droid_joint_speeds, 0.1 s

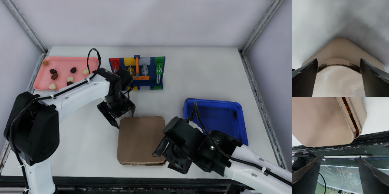R joints 50 68 49 -49 -2 82, 134 -82 129, 21 30 -93, -47 -80 -36, 59. L joints -32 120 91 -63 2 -73, 301 77 57, -5 0 -100, 67 -74 -3, 70. Camera 27 -23 737, 49 1 -87, 1 -100 0

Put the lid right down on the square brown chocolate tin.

[0.00, 0.00, 0.00, 0.00, 0.00, 0.00, 0.36, -0.05, -0.05, -0.09, 0.00, -0.02, 0.03, 0.22]
